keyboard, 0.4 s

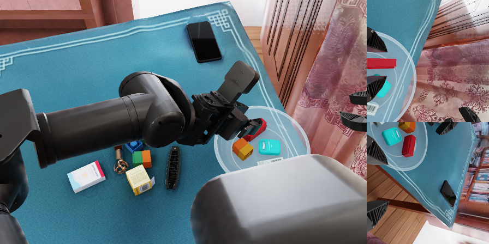R 381 741 505, -68 51 52, 61 0 79, 54. L 153 753 486, 57 68 45, 63 0 -78, 37. Camera 870, 0 85 53, 100 0 0

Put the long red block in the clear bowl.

esc
